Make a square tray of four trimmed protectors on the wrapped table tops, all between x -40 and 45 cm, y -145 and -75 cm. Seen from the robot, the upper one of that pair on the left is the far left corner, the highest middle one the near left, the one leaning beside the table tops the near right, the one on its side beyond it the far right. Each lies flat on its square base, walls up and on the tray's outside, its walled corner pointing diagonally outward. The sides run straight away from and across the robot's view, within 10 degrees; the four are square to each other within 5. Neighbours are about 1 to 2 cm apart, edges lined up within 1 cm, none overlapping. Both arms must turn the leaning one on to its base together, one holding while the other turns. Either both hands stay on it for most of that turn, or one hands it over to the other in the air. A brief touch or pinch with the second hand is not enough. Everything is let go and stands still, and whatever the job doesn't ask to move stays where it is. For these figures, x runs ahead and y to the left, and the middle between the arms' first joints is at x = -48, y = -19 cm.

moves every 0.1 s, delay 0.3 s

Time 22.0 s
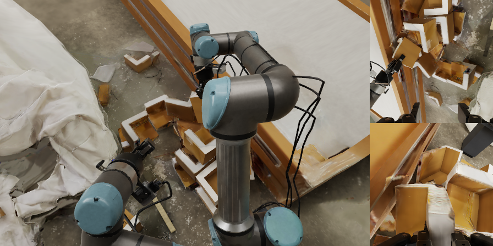C559 R526747420515586451445466424021 L470678334507570571426552456055

R490481501506505498490
R491479500505504499490
R491478499505503499490
R491479499504503499490
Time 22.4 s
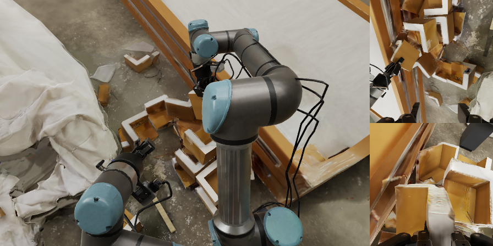C559 R524742420514589456439473425021 L470678334507570571426552456055

R491478497503503499490
R492478496
R492477496
R492477495
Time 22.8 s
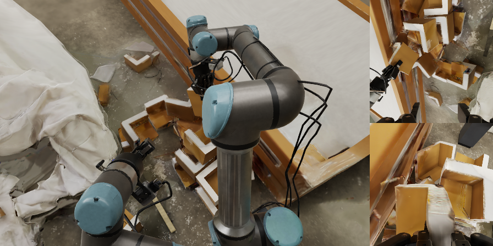C559 R522738420514590459437476426021 L470678334507570571426552456055

R492477494500501500490
R492477494
R492477494499502500490
R493480494
